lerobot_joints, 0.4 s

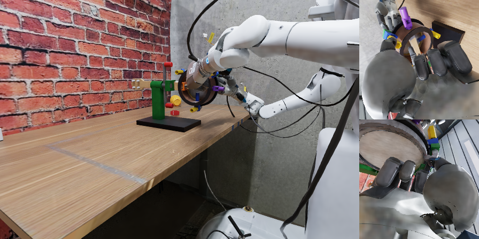R joints -72 -18 -17 -87 25 57 30, 376 -45 250, -5 97 22, -99 -1 -15, 0, tips -52 -161 220, -56 -165 222, -30 -140 134, -6 -137 139, 10 -146 127. L joints 96 40 -12 -148 -18 25 -13, 360 81 233, -7 -94 -32, 87 10 -48, 35, tips -61 148 219, -60 193 219, -28 153 120, -7 157 116, 12 161 110. Camera 28 820 242, 52 -83 -22, -85 -53 0
{"right_j1.pos": -72.0, "right_j2.pos": -18.1, "right_j3.pos": -17.2, "right_j4.pos": -87.1, "right_j5.pos": 25.5, "right_j6.pos": 57.2, "right_j7.pos": 29.6, "right_grip.pos": 0, "right_thumb_x.pos": -51.9, "right_thumb_y.pos": -161.5, "right_thumb_z.pos": 219.6, "right_index_x.pos": -56.0, "right_index_y.pos": -165.4, "right_index_z.pos": 222.0, "right_middle_x.pos": -29.6, "right_middle_y.pos": -139.7, "right_middle_z.pos": 134.5, "right_ring_x.pos": -6.0, "right_ring_y.pos": -137.0, "right_ring_z.pos": 139.4, "right_little_x.pos": 9.6, "right_little_y.pos": -146.5, "right_little_z.pos": 127.1, "left_j1.pos": 95.7, "left_j2.pos": 40.3, "left_j3.pos": -11.6, "left_j4.pos": -147.9, "left_j5.pos": -17.8, "left_j6.pos": 25.3, "left_j7.pos": -13.2, "left_grip.pos": 37, "left_thumb_x.pos": -61.4, "left_thumb_y.pos": 148.2, "left_thumb_z.pos": 218.6, "left_index_x.pos": -59.5, "left_index_y.pos": 193.0, "left_index_z.pos": 219.1, "left_middle_x.pos": -28.0, "left_middle_y.pos": 153.2, "left_middle_z.pos": 119.8, "left_ring_x.pos": -7.5, "left_ring_y.pos": 157.1, "left_ring_z.pos": 116.2, "left_little_x.pos": 11.9, "left_little_y.pos": 161.2, "left_little_z.pos": 110.0}

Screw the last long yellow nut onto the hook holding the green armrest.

{"right_j1.pos": -72.0, "right_j2.pos": -18.1, "right_j3.pos": -17.2, "right_j4.pos": -87.1, "right_j5.pos": 25.5, "right_j6.pos": 57.2, "right_j7.pos": 29.6, "right_grip.pos": 0, "right_thumb_x.pos": -52.4, "right_thumb_y.pos": -161.1, "right_thumb_z.pos": 219.9, "right_index_x.pos": -55.7, "right_index_y.pos": -164.5, "right_index_z.pos": 221.5, "right_middle_x.pos": -29.6, "right_middle_y.pos": -139.8, "right_middle_z.pos": 134.2, "right_ring_x.pos": -6.0, "right_ring_y.pos": -137.0, "right_ring_z.pos": 139.4, "right_little_x.pos": 9.6, "right_little_y.pos": -146.5, "right_little_z.pos": 127.1, "left_j1.pos": 80.6, "left_j2.pos": 42.0, "left_j3.pos": -15.2, "left_j4.pos": -152.4, "left_j5.pos": -35.9, "left_j6.pos": 57.9, "left_j7.pos": -15.5, "left_grip.pos": 40, "left_thumb_x.pos": -61.3, "left_thumb_y.pos": 148.4, "left_thumb_z.pos": 218.6, "left_index_x.pos": -59.4, "left_index_y.pos": 192.7, "left_index_z.pos": 219.0, "left_middle_x.pos": -28.0, "left_middle_y.pos": 153.3, "left_middle_z.pos": 119.7, "left_ring_x.pos": -7.5, "left_ring_y.pos": 157.0, "left_ring_z.pos": 116.3, "left_little_x.pos": 11.9, "left_little_y.pos": 161.2, "left_little_z.pos": 110.0}
